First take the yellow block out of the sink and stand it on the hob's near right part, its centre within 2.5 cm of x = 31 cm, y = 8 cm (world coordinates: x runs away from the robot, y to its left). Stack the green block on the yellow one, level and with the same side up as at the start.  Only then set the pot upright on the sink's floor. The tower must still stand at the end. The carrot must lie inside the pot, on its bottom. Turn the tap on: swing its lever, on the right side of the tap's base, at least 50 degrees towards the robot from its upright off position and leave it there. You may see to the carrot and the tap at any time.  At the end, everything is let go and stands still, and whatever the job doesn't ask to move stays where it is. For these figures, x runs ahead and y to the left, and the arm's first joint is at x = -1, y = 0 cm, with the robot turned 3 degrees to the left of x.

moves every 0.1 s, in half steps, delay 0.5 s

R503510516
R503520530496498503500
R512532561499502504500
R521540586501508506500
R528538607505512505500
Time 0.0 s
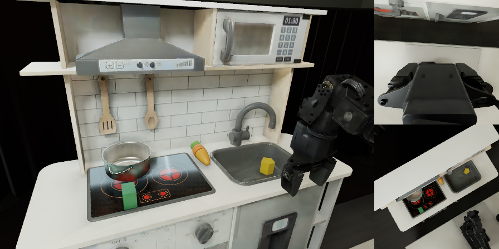C523 R548561330500599512409505459052

R532536618507514507500
R533542620508516509500
R532548618508516509500
R530554615510520509500
R530556615510522509500
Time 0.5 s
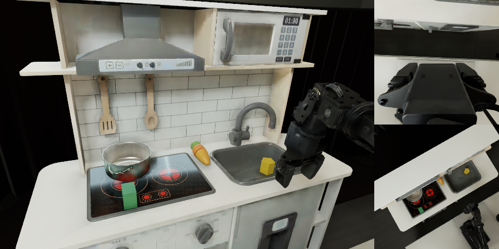C523 R552568346499599517407505462052

R525560613510520509500
R523564614510520510500
R516560597508514509500
R514558581505512507500
R502542550503506504500
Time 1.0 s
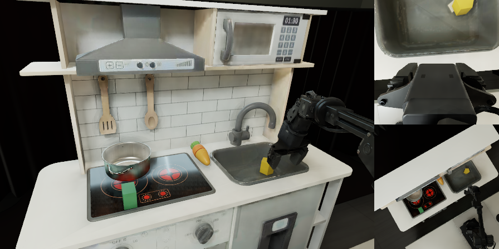C523 R560578376497595530403504476052

R493530528
R492512512
R493502505
R492498503
R492498503
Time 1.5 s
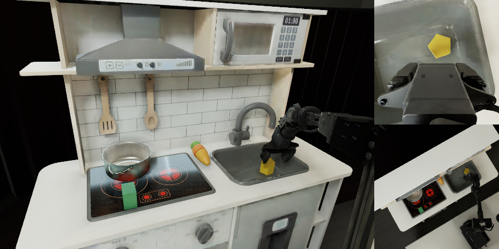C523 R564589397496592538401501487052

R496498501
hold
hold
R490506514502500502500
R483514529505500503500
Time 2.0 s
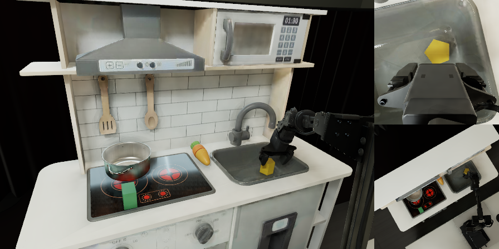C523 R565592400497592539401501489052

R484532537
R490546534
R496544523
R496532513
R498516502500500500488
R500502498500498500488
R499498496500498498479
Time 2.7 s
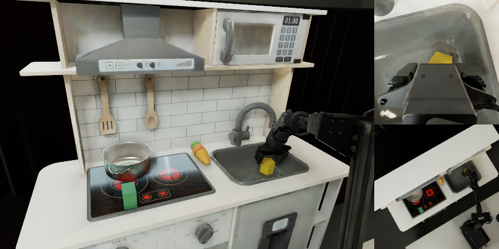C523 R563595405496591541401500489052

R500498498500500500485
R500498498500500500489
R500498498500498498490
R498498498500498498490
R497476494
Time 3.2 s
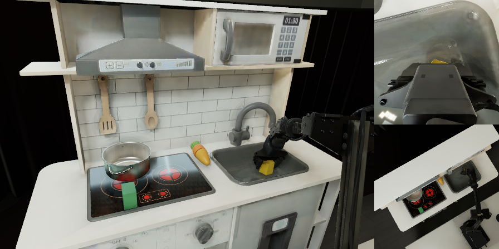C523 R563600408495591540401500490038

R494452491502498498490
R470444467499494496490
R444440447497492496490
R427442443500488498490
R424452448502486500490
R445468465502488500490
R466476481504492499490
R485488492
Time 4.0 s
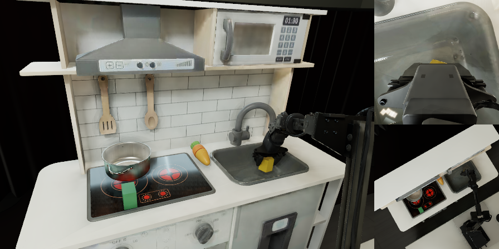C523 R558593402496593538401500489038

R495494495
R500496498
hold
hold
hold
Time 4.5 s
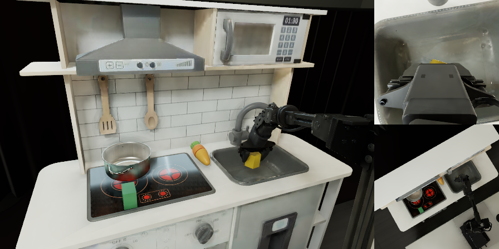C523 R547587395492592539402499482038

hold
hold
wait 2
R483494485500498500490
R469488471498496498490
R433470451500490498490
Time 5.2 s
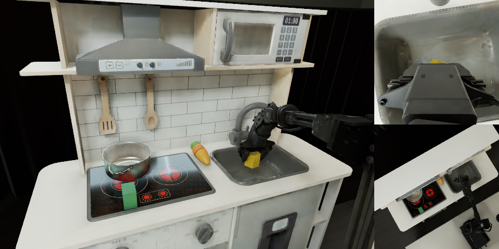C523 R547587395493592539402500481038

R406460435502484500490
R383462422502474500490
R376468418502468500490
R379482421502468500490
R386494424502470502490
R417528451502478502490
R443558475502484500490
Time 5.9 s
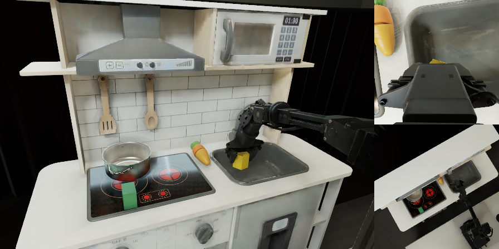C523 R531580383491593537403501475038

R477554494
R496536501498500500490
R500516502498502500514
R500504502
R502504502500500500512
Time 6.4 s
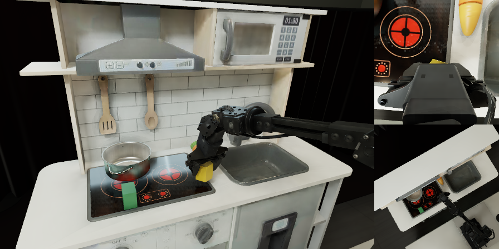C523 R510581369484592536409501458038

R500504502
R502506502
R500504502
R500504502
R500504502
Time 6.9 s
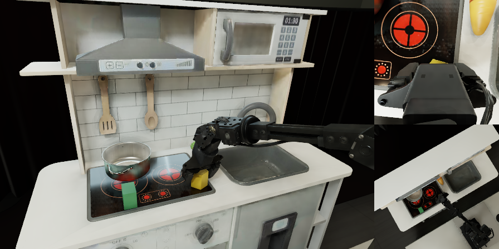C523 R508585368483591537410501456051

R500504502
R500504502
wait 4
R504474501
R508444501503502504500
R493422493507502505500
R477416486509502505500
R435442466513504504500
R400474448513504504500
R376494430515498504500
R372498424517500505500
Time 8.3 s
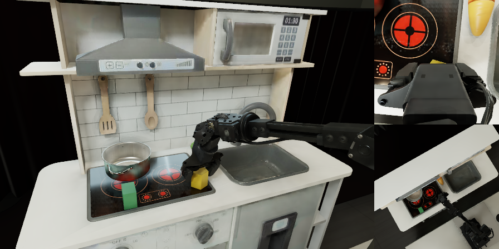C523 R508580369484592536410501457051

R385512430515498506500
R398520436515496504500
R436526456511496502500
R464530470506496499500
R489516486
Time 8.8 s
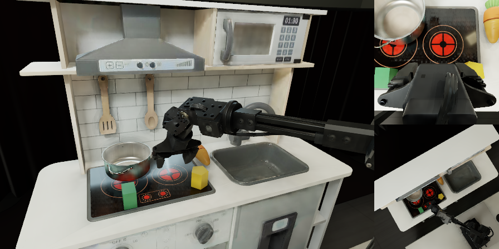C523 R490570360482585549406499466051

R497506494
hold
hold
hold
hold
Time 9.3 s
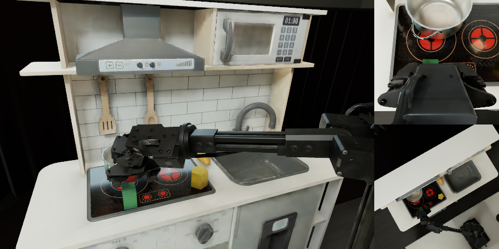C523 R474575350480580557406500467051

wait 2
R491512493502500502500
R482528489
R488544502502500500500
R499554520502504500500
R504544524
R503530520
R502510514500502498487
R503498506500502498487
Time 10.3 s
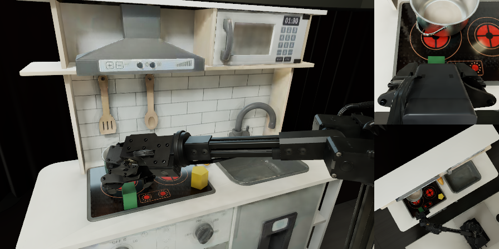C523 R471579349479578558406499466051

R503494504500502500469
R503498504500502500475
R505498503500502500486
R505500503500502500490
R503498504500502500490
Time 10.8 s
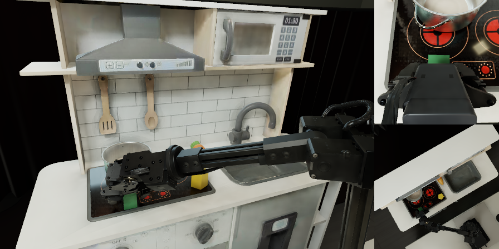C523 R471585351479578558406500466040

R503498504500502500490
R501474496
R501452492500498502490
R522452500498498502490
R549462512498500498490
R537468516500500502490
R523482516501500504490
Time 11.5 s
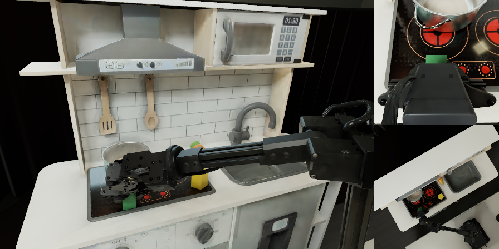C523 R471585351480578559406500467026

R507490507
R504496501
hold
hold
R515494506
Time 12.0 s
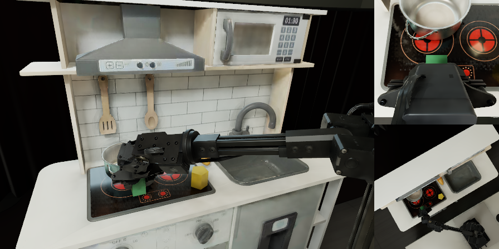C523 R476577353480579558406501466026

R529488513500498502490
R560476530501494504490
R584466542501492504490
R604458553503494504490
R611454558503494506490
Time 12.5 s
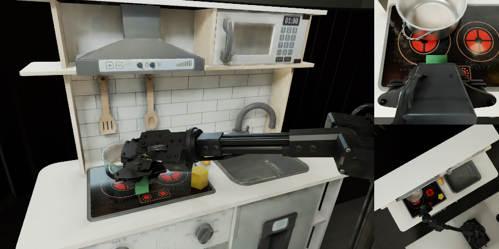C523 R478577354480579558406501465026

R600470552503496506490
R587486546505500505490
R554524531500502500490
R530554521496504499490
R510548509495502497490
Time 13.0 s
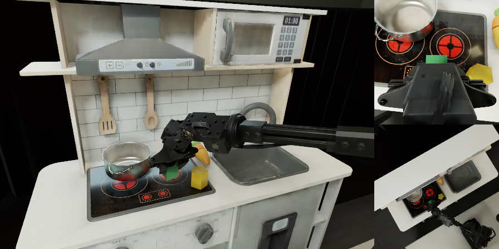C523 R496571362473580553412501453026

R505530503497504496490
R500510502500502500514
R498500498
R498498498500498500515
R498500500500500500507
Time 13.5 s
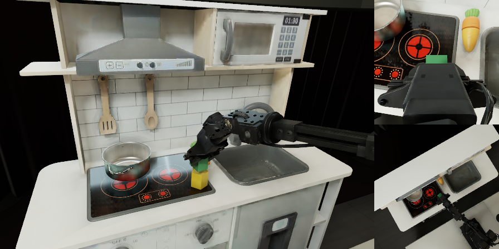C523 R508574368471579554412500452026

hold
hold
hold
hold
hold
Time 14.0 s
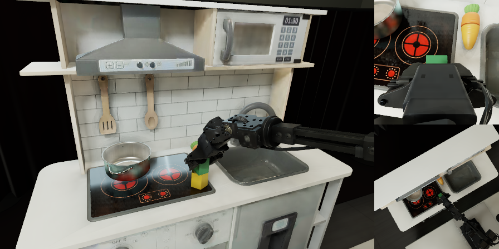C523 R508575368471579554412500453043

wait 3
R506470497
R510438496502500502500
R478430502502498498500
R446438507498498490500
R399468503495498485493
R359504492493496481493
R345526484492492479491
R347534481492492479495
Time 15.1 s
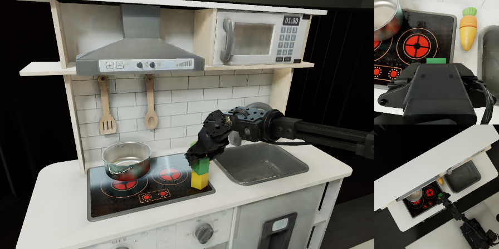C523 R508567369472579555411500454044

R365538484493496481494
R378542488495496483500
R398546495497496482500
R411548501497494484500
R436546505496496489500
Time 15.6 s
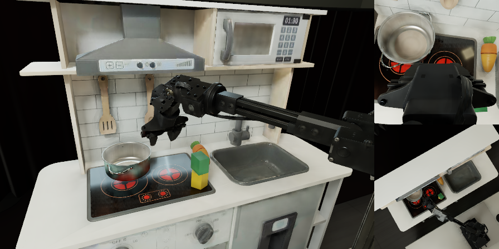C523 R480561369482583553411509456034

R457542509497498492500
R481526507
R494514501
R500504498
hold
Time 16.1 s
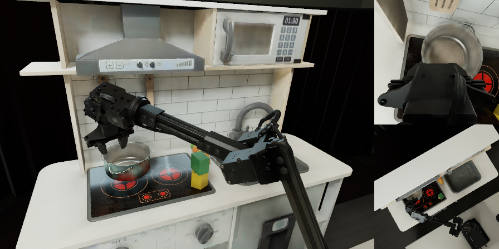C523 R457568370490586550412516455030

hold
R495512507499500496500
R493524517499504494500
R485542531500502498500
R482554538500498500500
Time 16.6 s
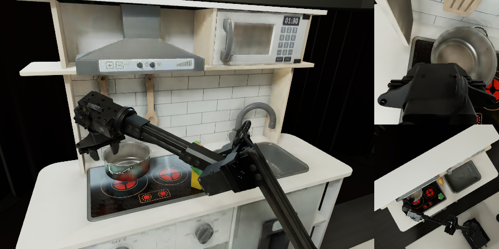C523 R454571371491586550413517455030

R489544528
R496532523500502502500
R500512510500502502486
R502502500500502500486
R504502499500502498476
R502500502500500500483
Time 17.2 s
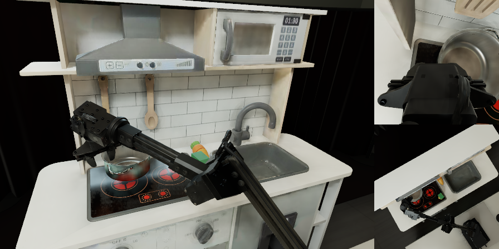C523 R451579374493587549413519454030

R500500502498500500495
R500502502498500500494
R500502502500500500494
R512484486500502498494
R521460470500504498494
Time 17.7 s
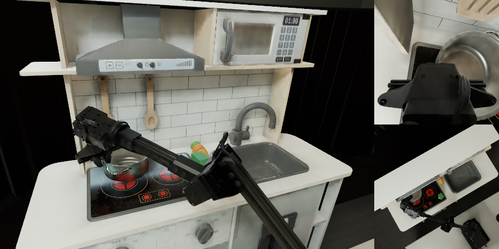C523 R451580376492586550413519454007

R546456482504512501494
R570454504509520507494
R561452510510516509494
R542458509507512505494
R522474510505508503494
R509486505
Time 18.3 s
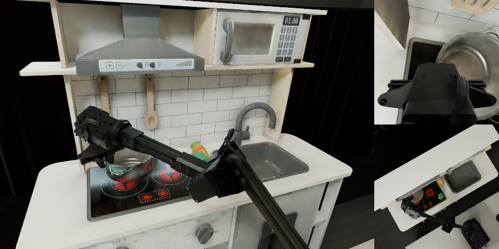C523 R456580373499588548412521458007

R505492503
R504492501
R503490504
R503490504
R502494502
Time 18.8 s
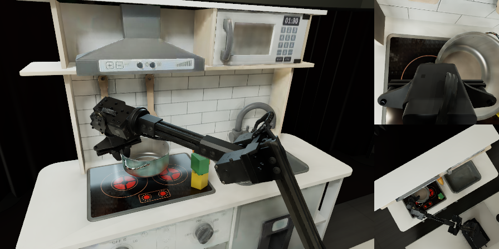C523 R463574374500586551408520466007

R502496502
hold
hold
hold
R519488503497500496494
